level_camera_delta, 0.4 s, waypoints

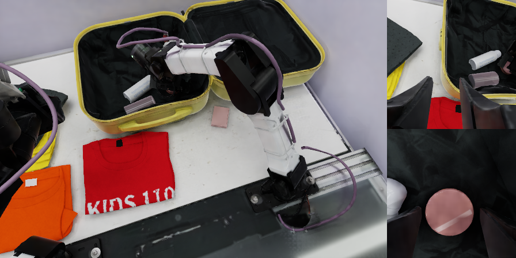R -73 684 561, 12 77 63, 98 0 -19, 73. L -326 452 326, -22 24 95, 93 -25 28, 37. Camera 719, -1 87 49, 100 1 0

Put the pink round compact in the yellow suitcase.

R511452482498499499501 L500500500500500500499
